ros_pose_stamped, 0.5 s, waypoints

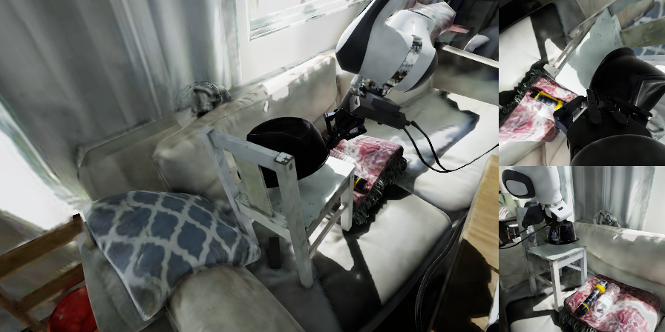R 511 -2 354, 25 29 -92, 73 58 37, 4. Camera 272 573 842, 51 -51 -69, -75 -66 -6
pose: {position: {x: 0.5108, y: -0.0016, z: 0.3538}, orientation: {x: 0.421, y: 0.886, z: 0.187, w: 0.051}}
gripper: {position: 0.0043}

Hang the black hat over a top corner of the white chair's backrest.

pose: {position: {x: 0.5668, y: -0.0552, z: 0.4986}, orientation: {x: 0.169, y: 0.966, z: 0.191, w: 0.037}}
gripper: {position: 0.0000}
